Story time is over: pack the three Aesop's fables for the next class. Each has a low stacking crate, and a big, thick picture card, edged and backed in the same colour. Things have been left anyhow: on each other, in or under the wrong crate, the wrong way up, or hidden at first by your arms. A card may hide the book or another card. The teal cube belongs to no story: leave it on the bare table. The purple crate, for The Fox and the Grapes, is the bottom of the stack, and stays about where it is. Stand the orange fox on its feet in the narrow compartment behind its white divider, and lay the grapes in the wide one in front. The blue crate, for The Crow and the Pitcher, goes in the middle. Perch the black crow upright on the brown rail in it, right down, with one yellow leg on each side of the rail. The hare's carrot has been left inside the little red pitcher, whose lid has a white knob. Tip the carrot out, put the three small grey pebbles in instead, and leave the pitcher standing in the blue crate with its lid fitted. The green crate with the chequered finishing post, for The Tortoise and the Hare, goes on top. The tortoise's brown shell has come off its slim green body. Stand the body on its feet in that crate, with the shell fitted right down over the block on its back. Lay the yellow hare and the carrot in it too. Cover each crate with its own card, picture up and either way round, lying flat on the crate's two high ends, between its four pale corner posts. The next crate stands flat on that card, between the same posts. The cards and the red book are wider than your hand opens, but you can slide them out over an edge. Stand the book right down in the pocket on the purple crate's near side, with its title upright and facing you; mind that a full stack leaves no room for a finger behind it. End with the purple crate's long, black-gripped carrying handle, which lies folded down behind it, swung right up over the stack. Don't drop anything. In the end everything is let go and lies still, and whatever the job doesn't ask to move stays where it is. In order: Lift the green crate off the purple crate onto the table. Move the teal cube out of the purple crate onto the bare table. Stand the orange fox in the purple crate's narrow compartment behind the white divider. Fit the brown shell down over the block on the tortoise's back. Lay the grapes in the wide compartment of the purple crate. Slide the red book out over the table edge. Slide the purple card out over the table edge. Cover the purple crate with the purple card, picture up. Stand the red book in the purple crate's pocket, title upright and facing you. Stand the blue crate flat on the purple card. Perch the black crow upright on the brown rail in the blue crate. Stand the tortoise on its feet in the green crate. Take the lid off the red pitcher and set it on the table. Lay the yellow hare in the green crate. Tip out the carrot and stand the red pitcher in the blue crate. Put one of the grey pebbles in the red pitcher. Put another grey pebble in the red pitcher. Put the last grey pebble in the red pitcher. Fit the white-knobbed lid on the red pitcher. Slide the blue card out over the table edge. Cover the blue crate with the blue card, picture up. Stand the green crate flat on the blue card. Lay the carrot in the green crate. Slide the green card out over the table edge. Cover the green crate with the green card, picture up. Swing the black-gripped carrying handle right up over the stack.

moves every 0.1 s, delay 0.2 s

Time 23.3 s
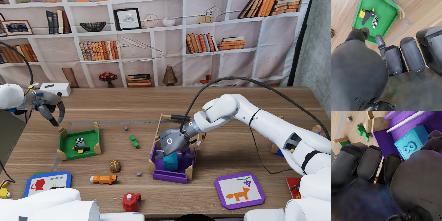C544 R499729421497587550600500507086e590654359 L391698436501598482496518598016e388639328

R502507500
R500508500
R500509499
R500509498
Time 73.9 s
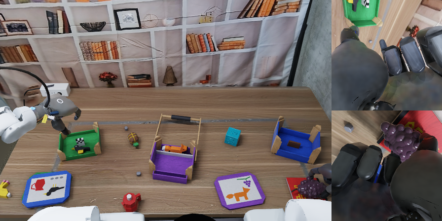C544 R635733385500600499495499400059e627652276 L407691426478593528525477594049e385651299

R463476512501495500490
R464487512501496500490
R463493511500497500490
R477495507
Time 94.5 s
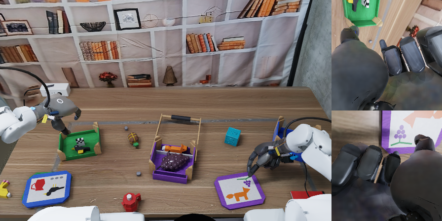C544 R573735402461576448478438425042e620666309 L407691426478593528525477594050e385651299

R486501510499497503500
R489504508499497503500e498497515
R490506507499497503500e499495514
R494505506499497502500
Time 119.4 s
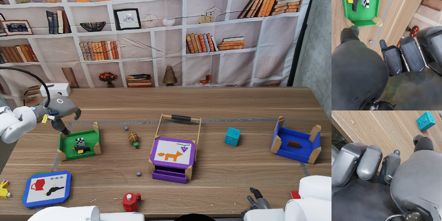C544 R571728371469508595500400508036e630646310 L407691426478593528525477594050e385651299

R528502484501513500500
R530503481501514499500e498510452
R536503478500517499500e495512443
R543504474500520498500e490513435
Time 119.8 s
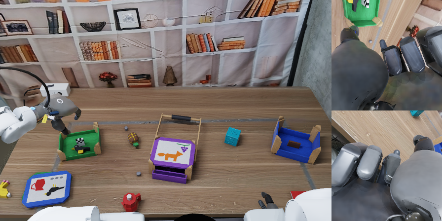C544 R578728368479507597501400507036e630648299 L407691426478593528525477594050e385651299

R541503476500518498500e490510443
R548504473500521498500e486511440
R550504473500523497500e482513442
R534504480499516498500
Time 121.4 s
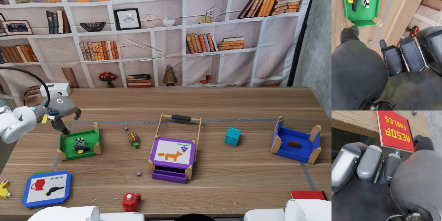C544 R616737350552501585501400500036e604670256 L407691426478593528525477594050e385651299

R501514501501504500500e473513494
R500512500500503500500e470510490
R502510496499504500500
R502509497500503500500
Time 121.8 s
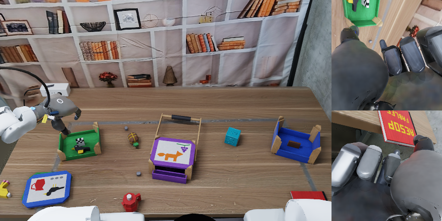C544 R617743350558500581500400500036e594676253 L407691426478593528525477594050e385651299

R501508499500503500500e477506495
R501508499e472506493
R502509497500503500500
R502506496
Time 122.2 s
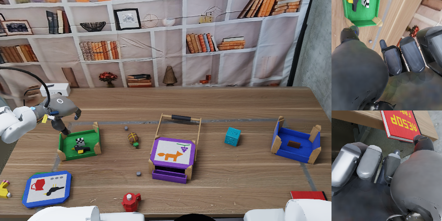C544 R617746350560500580501400500036e587678252 L407691426478593528525477594050e385651299

R500503499e493501499
Re495500498
hold
R500501498
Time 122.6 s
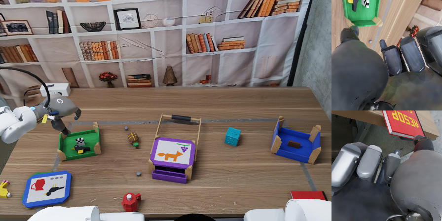C544 R617747350562500579500400499036e583679251 L407691426478593528525477594050e385651299

hold
hold
hold
hold
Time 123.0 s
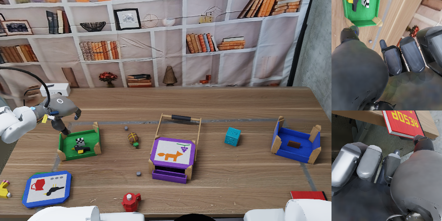C544 R617747349562500579500400499036e582679251 L407691426478593528525477594050e385651299

hold
R501500503
R501500506
R501499508e485503499
R501499509e481503498
R502500506500500500500
R503500506
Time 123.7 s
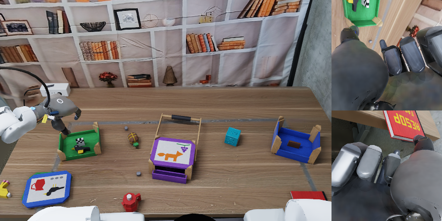C544 R617747352561500579500400500036e579680251 L407691426478593528525477594050e385651299

R502500508
R502499509e488504502
R501499510e486504502
R502500507
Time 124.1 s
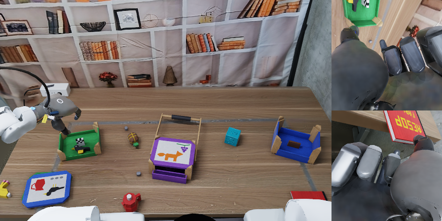C544 R617748355560500580500400500036e576681252 L407691426478593528525477594050e385651299

R502499508
R501499508
R501500509e488503503
R501500509e485503503
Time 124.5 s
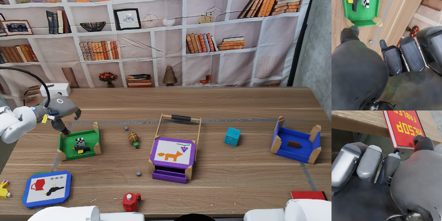C544 R618747358561500580500400500036e573683253 L407691426478593528525477594050e385651299

R502500507
R502499504500500500462
R501499502500500500462
R501499501500500500493
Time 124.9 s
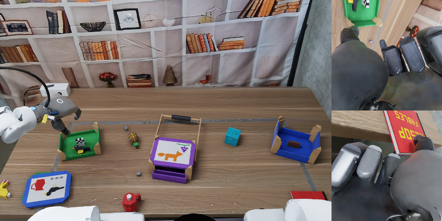C544 R618748360561500580500400500009e570684254 L407691426478593528525477594050e385651299

R500499501500500500494
R500500501500500500494
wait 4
R504487500500497500494
R507475500500493500494
R516468499501487499494
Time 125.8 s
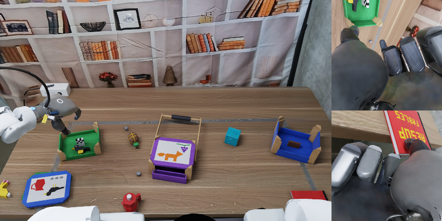C544 R618747360559501581501400501009e573682252 L407691426478593528525477594050e385651299

R520469498500482499494e535463463
R523469496500481498494e538455463
R523468495500481498494
R514471498500481495494
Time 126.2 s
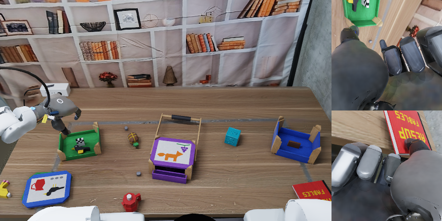C544 R623735361540500592501400500009e586671243 L407691426478593528525477594050e385651299

R505473500500482492494
R489482504499484490494
R478486507500485488494
R467490509501486487494
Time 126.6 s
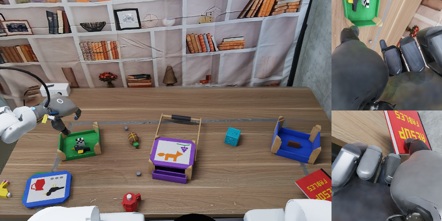C544 R625725362515497599491400499009e597657236 L407691426478593528525477594050e385651299

R465494509501486487494
R464496509500487488494
R465493510501487487494
R466492511501486487494
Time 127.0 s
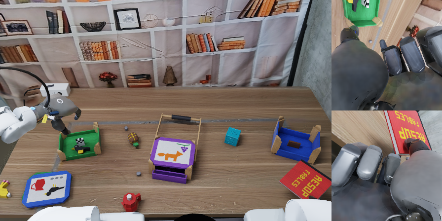C544 R610720367491494599471405492009e600655236 L407691426478593528525477594050e385651299

R466494510501486487494
R466493510501487487494e502505504
R466494510501487487494
R467493511501487487494
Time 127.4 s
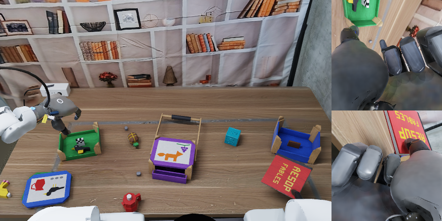C544 R596717371471496596455413482009e602656239 L407691426478593528525477594050e385651299

R467492511501487487494
R466491511501487486494
R466492512502486486494
R467492512502486487494
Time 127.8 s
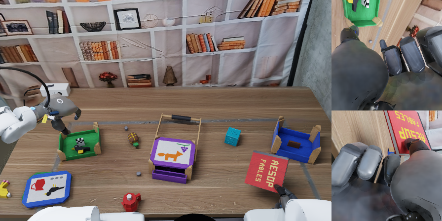C544 R583714375453502588442424471009e605657242 L407691426478593528525477594050e385651299

R467491512501487487494
R467490512501487487494e505504508
R465488512502486487494e505504508
R467488512502487487494
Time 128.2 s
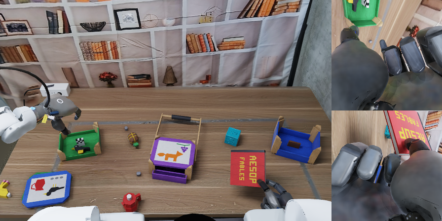C544 R571711378439510579436435459009e608658246 L407691426478593528525477594050e385651299

R467487513502487487494
R466487513502486487494
R466487513502486486494
R466487513503486486494e508506517
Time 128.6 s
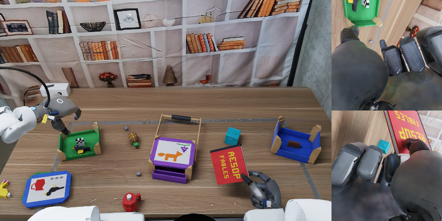C544 R557708382428522566434449445009e612660252 L407691426478593528525477594050e385651299

R465486513503486487494e507507518
R466486513502487488494
R465485513502487487494
R464485513503486487494
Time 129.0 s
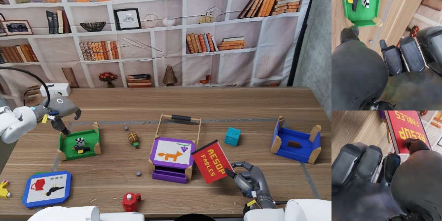C544 R544705387423535552437463432009e616661260 L407691426478593528525477594050e385651299

R464485513503485487494
R464485513502486487494
R464484513503486487494
R464483513503486487494
